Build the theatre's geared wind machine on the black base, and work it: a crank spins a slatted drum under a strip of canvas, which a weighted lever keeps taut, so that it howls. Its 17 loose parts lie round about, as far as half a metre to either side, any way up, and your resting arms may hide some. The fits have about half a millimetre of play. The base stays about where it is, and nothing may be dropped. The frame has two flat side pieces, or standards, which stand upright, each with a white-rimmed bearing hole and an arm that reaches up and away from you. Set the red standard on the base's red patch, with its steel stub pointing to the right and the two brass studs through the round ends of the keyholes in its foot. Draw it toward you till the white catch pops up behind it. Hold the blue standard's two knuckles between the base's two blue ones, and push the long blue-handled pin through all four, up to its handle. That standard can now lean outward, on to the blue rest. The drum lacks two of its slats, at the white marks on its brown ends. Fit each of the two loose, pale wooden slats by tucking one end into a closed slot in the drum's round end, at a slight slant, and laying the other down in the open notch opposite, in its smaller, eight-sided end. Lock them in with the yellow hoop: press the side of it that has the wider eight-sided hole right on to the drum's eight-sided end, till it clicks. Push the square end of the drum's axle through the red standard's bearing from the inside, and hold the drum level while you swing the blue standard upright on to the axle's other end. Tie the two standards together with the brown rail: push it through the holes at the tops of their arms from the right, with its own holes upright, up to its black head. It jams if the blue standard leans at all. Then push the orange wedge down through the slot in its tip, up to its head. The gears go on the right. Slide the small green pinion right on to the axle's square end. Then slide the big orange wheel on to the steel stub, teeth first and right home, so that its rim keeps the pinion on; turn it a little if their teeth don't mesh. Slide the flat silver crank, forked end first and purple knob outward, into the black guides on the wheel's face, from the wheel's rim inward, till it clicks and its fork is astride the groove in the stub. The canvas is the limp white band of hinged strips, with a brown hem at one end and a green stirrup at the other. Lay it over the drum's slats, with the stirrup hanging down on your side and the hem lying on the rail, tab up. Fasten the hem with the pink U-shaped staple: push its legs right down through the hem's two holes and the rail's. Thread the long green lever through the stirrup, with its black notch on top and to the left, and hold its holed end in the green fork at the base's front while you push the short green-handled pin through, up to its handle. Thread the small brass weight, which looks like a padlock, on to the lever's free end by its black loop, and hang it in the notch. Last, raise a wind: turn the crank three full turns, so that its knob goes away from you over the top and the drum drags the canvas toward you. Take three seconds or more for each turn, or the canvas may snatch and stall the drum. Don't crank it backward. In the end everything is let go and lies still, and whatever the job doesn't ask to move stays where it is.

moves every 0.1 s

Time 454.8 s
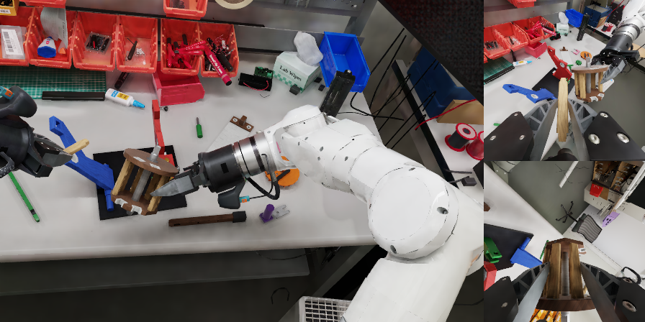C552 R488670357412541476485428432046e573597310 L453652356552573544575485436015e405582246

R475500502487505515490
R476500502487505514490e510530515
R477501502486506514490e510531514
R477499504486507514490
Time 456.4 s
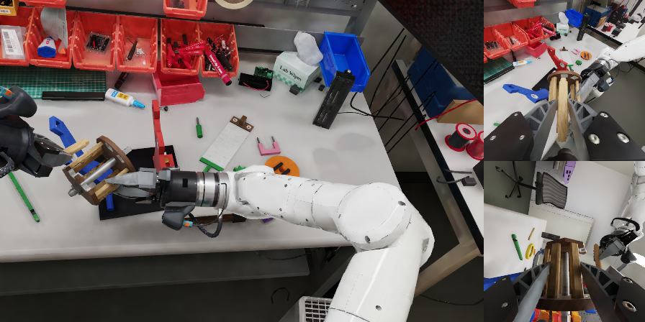C552 R468673360401493488510404476046e576624322 L453652356552573544575485436015e405582246

R500495502
R500495501
R500495501
R499496501
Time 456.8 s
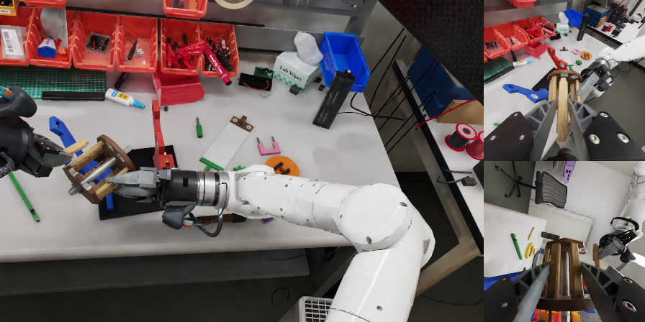C552 R468672360401492488510404475046e577624321 L453652356552573544575485436015e405582246

R499497501
hold
hold
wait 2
L503503502
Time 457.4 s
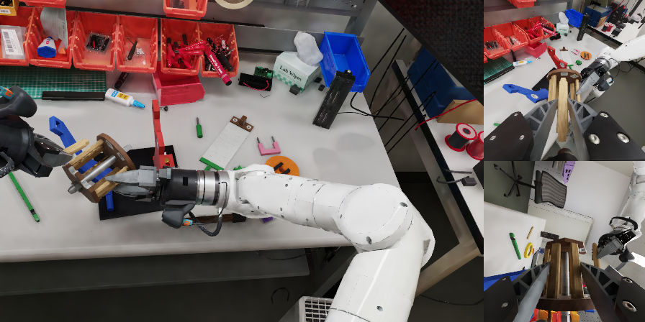C552 R467672360401492488511404475046e576624321 L453652357552573544575485436015e405582247

L505507504500500501490
L509511506
L510511507
L509510505
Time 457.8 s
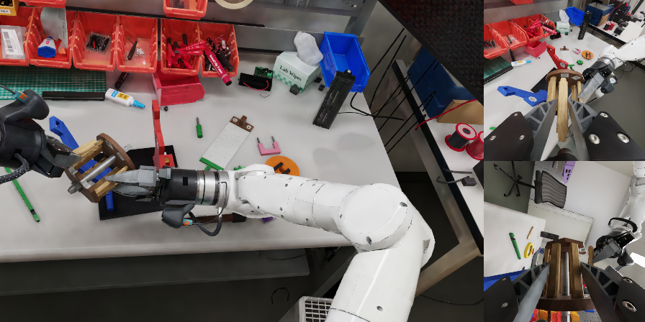C552 R467672360401492488511404475046e576624321 L456656359551574544576486436015e406582250

L507509503500501501490
L506508502
L505507501
L504506501
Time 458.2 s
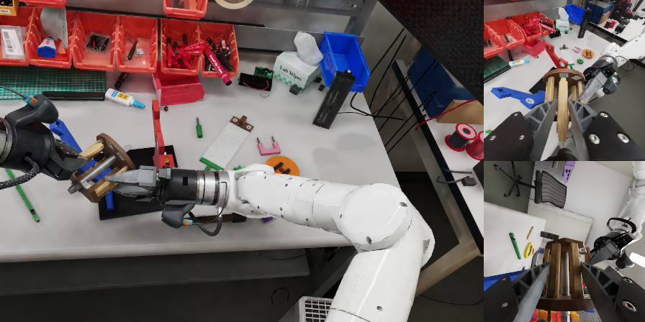C552 R467672360401492488511404475046e576624321 L458659360551574544575487436015e406581253

L503504501
L503505500
L503506500
L502505499
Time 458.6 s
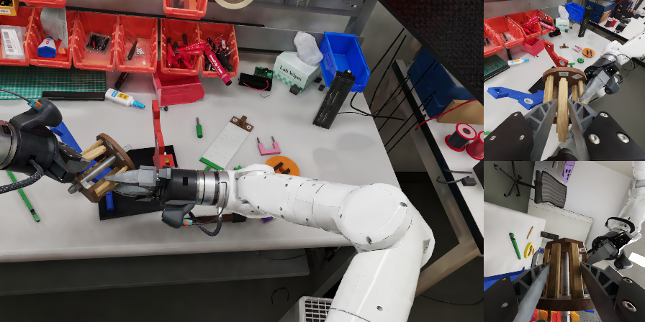C552 R467672360401492488511404475046e576624321 L458662361550574544575487436015e406581254

hold
hold
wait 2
L501500501501500499490
L502500503
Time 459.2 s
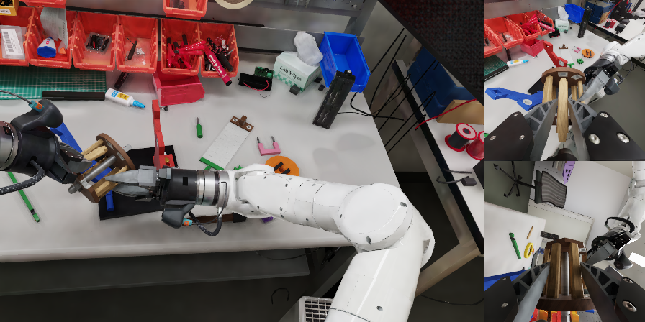C552 R467672360401492488511404475046e576624321 L459662361551574544575487436015e405582254

L502501502502500499490
L502500503503500498490
hold
hold
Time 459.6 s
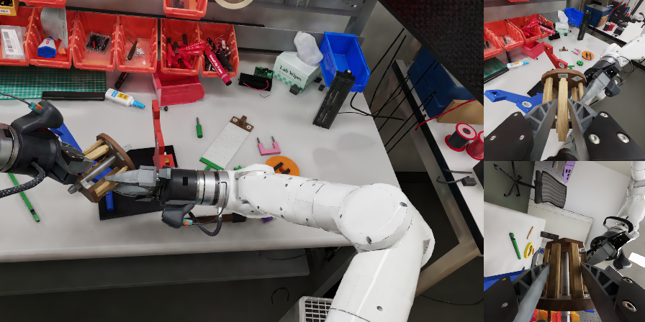C552 R467672360401492488511404475046e576624321 L459662362552572546575487435015e404583254

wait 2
L501499502
L502499503500499500490
L502499503
L502499503
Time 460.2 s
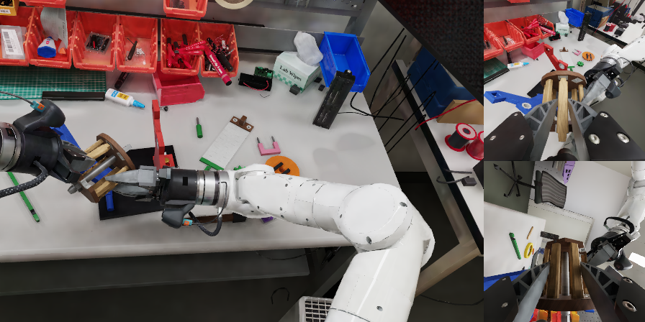C552 R467672360401492488511404475046e576624321 L460662362552571546575487436015e404582255

L501499502
L501499502
L501499502
L501499503
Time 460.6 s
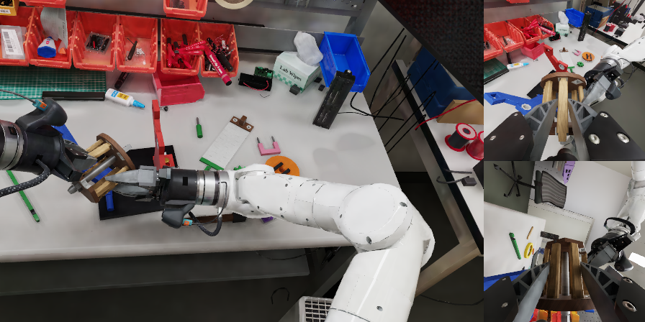C552 R467672360401492488511404475046e576624321 L461662363552572547575487436015e405582255

L501499503
L501499502
L501499502
L502499502
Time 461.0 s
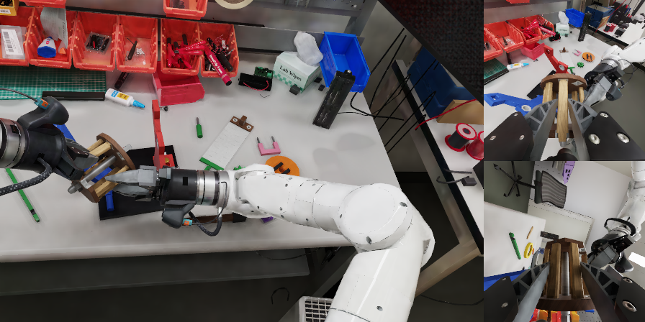C552 R467672360401492488511404475046e576624321 L461662364552572547576487436015e405582256

L502499502
L502499502
L501499501
hold
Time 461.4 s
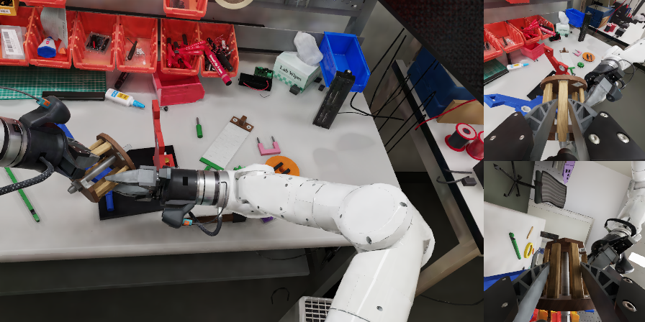C552 R467672360401492488511404475046e576624321 L461662364552572547576487436015e405582257

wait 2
L501500501501500499490
L501500501502500498490
L501501500503500497490
L500502500504500496490
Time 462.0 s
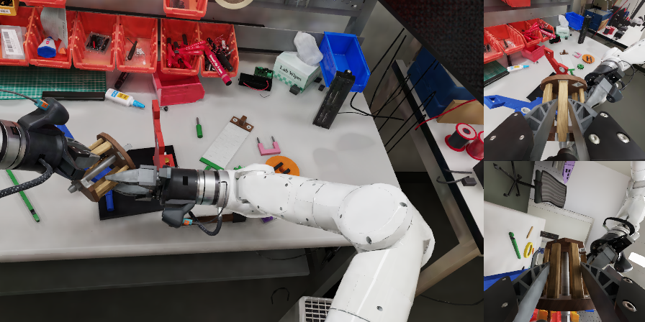C552 R467671360401492489511404475046e576624321 L462662364554569549575487436015e404583256

L500502500504499496490
L500502499504499496490
L500502499504499497490
L501502500504499497490
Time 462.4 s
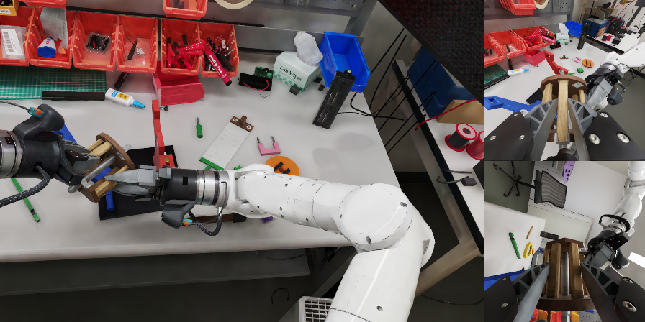C552 R467671360401492488511404475046e576624321 L462662364556564553575487436015e400586253

L501502500504499497490
L500502500504500496490
L500501500502500497490
hold
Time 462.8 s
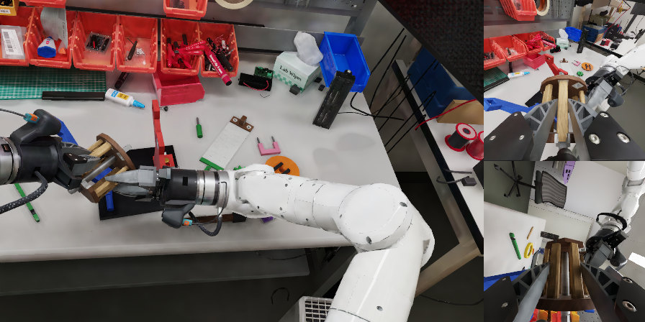C552 R467672360401492488511404475046e576624321 L462663364558560555575487435015e398588252

hold
hold
L500501500500500500514
L500501500500500500508
L500500500500500500505
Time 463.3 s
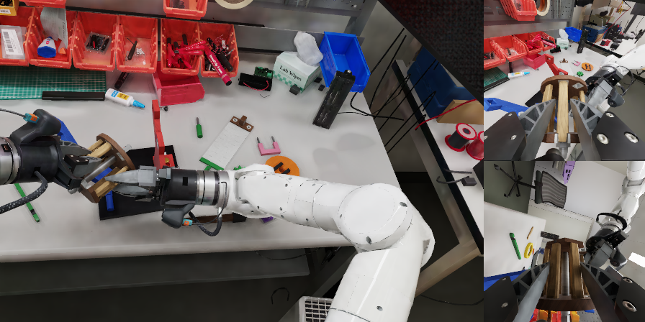C552 R467672360401492488511404475046e576624321 L462663364558560555575487436023e398588252

hold
hold
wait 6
R498493500500502500490 L497497496
R497486501499504501490 L494494493
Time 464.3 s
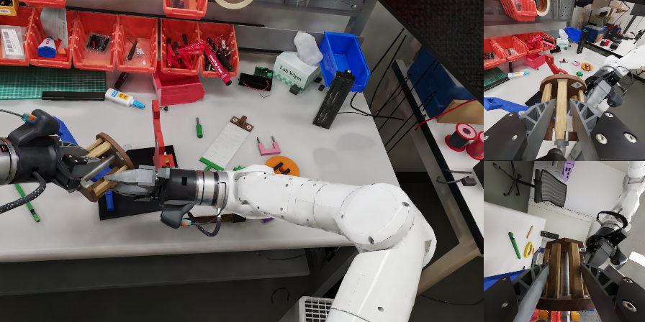C552 R467670360401492490511404476046e577623321 L461662363558559555575486435022e398588251

R495479502499507502490 L490490491
R494476503499510503490 L487488489
R493471504498513504490 L489490489
R493468507498515505490 L490493491
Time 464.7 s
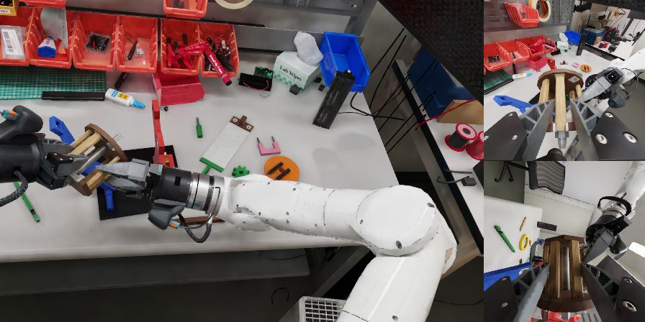C552 R464664361401489506509403477046e581619317 L457656360559558556575487435022e399588244

R492466506498516506490 L486505492498500502500
R492465506498517507490 L482515493496500503500
R492466503498516508490 L473524493494499504500
R491467501498515508460 L466529493494498506500
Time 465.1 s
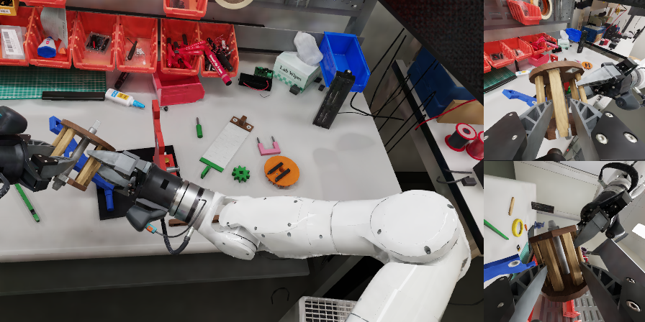C552 R460657363406485530509402480050e585617315 L450659359557561555575488435022e400588243

R494473500500509507460 L474525493494498505500
R495479501500507506460 L475523493494499505500
R500500500500500500460 L500500500500500500500
R500500500500500500463 L500500500500500500500
